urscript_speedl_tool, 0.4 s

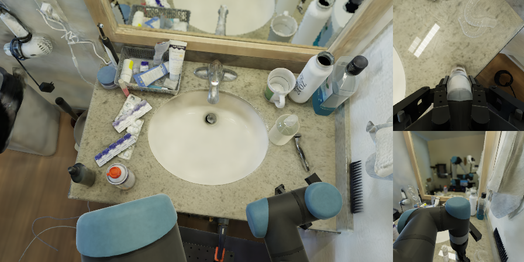R 267 932 54, 0 100 0, 55 0 -83, 33. Camera 1014, 0 95 30, 100 0 0

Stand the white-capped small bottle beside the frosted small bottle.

speedl(in_tool([0.000, 0.000, -0.001, 0.00, 0.00, 0.00]), a=5)
rq_move(96)
